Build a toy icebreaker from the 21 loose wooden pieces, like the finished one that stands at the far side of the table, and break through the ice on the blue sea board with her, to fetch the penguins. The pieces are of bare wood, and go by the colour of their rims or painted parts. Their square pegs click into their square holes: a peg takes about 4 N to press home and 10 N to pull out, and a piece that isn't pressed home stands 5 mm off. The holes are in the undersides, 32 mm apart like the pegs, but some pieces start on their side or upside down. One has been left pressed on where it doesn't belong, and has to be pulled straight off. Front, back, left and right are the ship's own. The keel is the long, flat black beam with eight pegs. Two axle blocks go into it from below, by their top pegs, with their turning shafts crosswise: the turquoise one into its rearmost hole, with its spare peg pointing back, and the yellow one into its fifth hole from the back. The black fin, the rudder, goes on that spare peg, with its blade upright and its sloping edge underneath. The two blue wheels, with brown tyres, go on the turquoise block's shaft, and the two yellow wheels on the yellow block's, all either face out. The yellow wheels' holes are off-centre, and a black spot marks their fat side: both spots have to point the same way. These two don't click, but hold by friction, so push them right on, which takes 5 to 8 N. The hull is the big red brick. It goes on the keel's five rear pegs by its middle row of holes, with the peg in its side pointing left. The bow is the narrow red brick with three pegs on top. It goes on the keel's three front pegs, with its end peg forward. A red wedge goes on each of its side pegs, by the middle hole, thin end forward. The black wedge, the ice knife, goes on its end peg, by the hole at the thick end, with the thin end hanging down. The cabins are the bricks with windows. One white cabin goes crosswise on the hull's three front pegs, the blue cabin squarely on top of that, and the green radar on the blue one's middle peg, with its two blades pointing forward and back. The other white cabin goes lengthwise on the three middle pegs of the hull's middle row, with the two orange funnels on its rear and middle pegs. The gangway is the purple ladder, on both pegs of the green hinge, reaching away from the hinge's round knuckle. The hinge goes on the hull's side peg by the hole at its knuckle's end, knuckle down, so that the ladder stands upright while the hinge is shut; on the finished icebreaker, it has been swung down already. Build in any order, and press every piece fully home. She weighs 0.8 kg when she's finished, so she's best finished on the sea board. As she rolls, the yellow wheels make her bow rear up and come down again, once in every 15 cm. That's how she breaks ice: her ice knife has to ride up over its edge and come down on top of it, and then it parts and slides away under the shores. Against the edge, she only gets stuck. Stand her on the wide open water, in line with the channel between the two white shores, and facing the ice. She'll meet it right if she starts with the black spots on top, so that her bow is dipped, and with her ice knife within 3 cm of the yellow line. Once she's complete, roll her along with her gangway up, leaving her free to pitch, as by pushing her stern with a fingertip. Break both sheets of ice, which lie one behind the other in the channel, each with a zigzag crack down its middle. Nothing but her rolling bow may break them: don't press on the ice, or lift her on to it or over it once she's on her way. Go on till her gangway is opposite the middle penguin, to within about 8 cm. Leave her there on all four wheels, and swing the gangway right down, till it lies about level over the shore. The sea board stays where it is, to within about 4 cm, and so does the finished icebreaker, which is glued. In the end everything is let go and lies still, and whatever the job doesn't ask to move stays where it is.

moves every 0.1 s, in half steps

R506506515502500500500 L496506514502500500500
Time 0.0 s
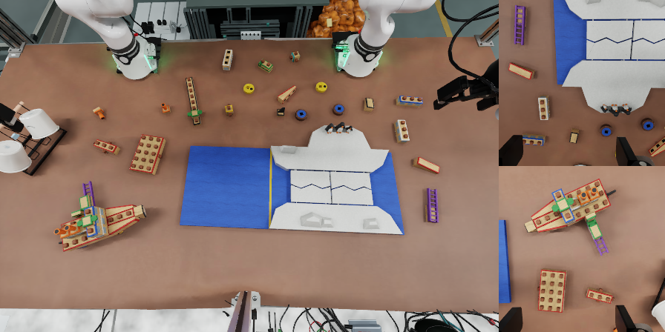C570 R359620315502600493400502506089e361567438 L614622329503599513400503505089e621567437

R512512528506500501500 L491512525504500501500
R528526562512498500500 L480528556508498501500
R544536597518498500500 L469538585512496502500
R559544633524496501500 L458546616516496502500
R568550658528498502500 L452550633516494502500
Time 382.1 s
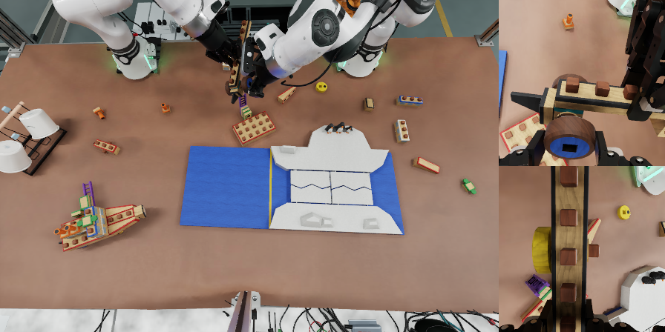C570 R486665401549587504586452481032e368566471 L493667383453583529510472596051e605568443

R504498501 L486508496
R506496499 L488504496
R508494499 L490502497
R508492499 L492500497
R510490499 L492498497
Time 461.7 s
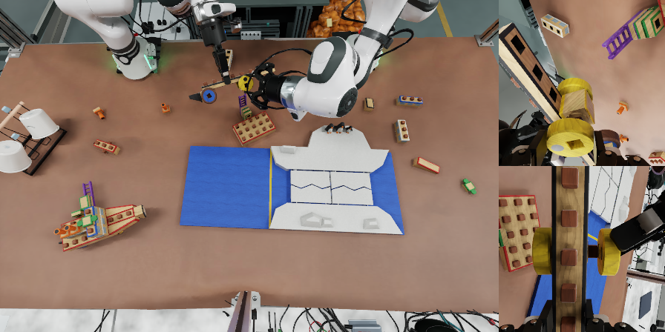C570 R477669386525567430523426437032e378576495 L493664382434551555486563424048e601572430

L497510508
L497508508
L497508510
L497506508
L499504506
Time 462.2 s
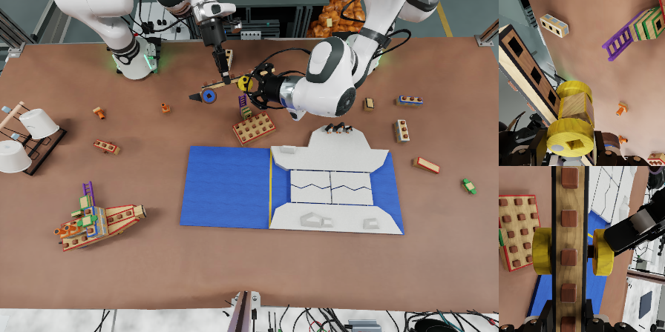C570 R476670386525567430523426437032e378576495 L492666383434551554487564424048e601572430

L499504506
L499504506
L499504506
L499504504
L499504504
L499502504
L499502504
L499502504
L499502504
L499502504
R502496498
R502496498
R502496498
R502496498
R502496498
R502496498
R502496498 L499508508
R502496498 L496514514
R502496498 L493522519500502502490
R503496496 L493526523
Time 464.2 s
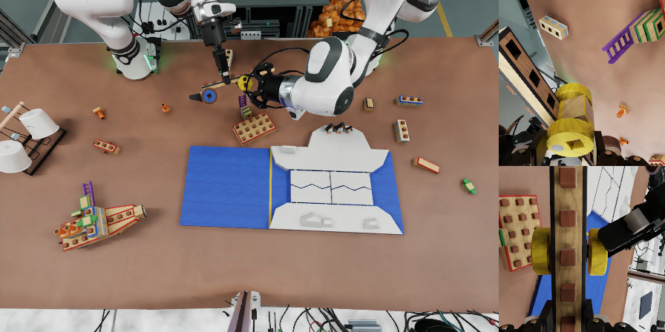C570 R476670386525567430523426437032e378576495 L492667385434552554486563424048e601572430

R503496496 L491526523
R503494496 L491526523
R505492495 L493524523
R505490493 L493522521
R507488493 L495520520
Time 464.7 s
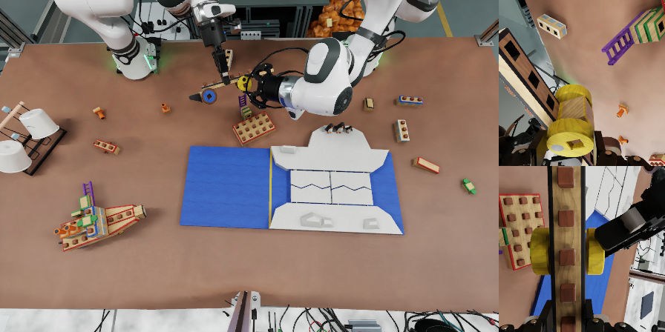C570 R476671387524567430524426437032e378576495 L492669386433551554486563423048e601572430

R507486491 L495518520
R507486491 L499502506
R507486491 L503486492
R507486491 L503486492
R507486491 L503488492
R505490493 L503492494500504498514
R504494497 L502496498502504498510
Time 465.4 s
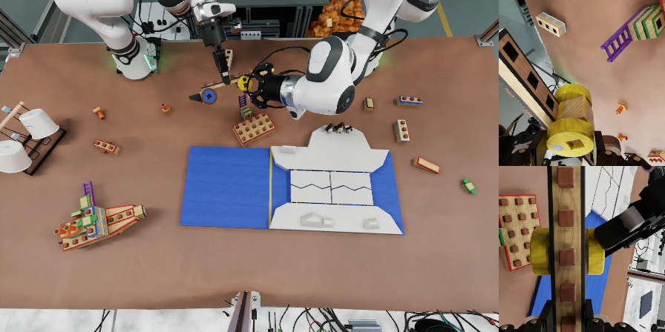C570 R476670386525567430523426437032e378576495 L492667385432551553486562423051e601572431

R504496499 L500498500502504498510
hold
R495510505 L501500494
R495510505 L501500494
R495512505 L501500494
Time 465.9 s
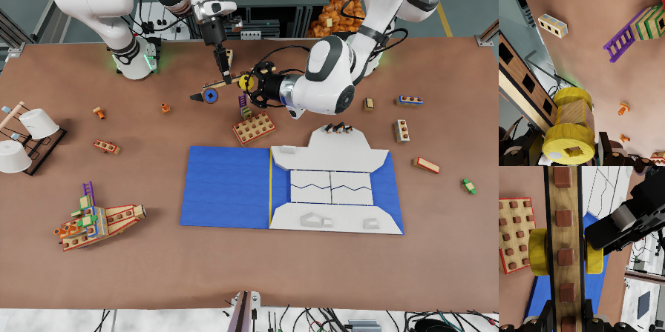C570 R478668385525566429522425438031e379576495 L492667385433551554485562423058e601572431

R493512505 L501502494
R493512505 L499502492
R494512503 L499502492
R494512503 L497502490
R494512503 L497500492
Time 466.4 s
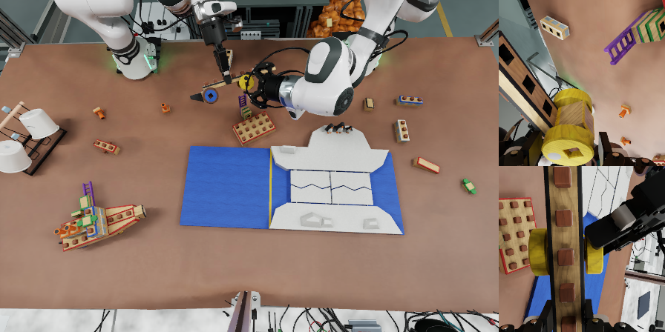C570 R477668386525566429522425438031e379576495 L492667385434551555485563424058e601572430

R494510503 L497498494
R496508503 L499496496
R498506502 L500496498
hold
hold
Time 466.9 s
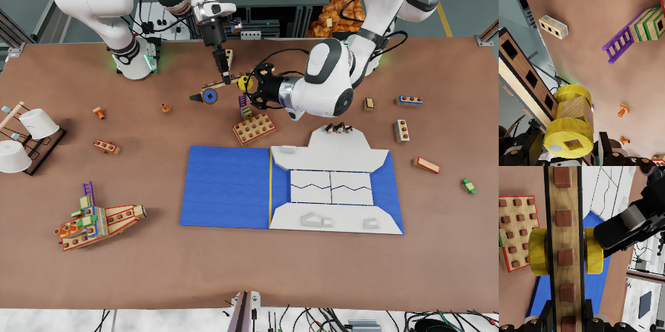C570 R477669386525567430523425437031e379576495 L492667385434551555485563424058e600573430

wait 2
L511490491
L523480481
L543468467
L560458460498500500500
R498504484506502501490 L586474461485506494500
R498508467512504500490 L603494469471510488500
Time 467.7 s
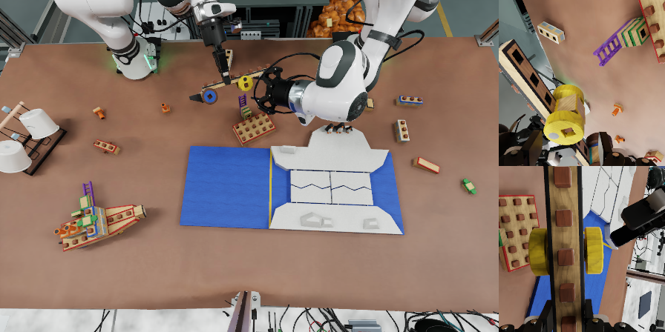C570 R476669385524567430523426437031e379575493 L500665377436554554486561422058e603572430

R498520427526508501490 L630522479452520482500
R502530393540512503490 L651544488438528478500
R507544358556518505490 L669562490429534474500
R515556343564520504490 L678568493427538472500
R524550378557514499490 L628546505448528483500
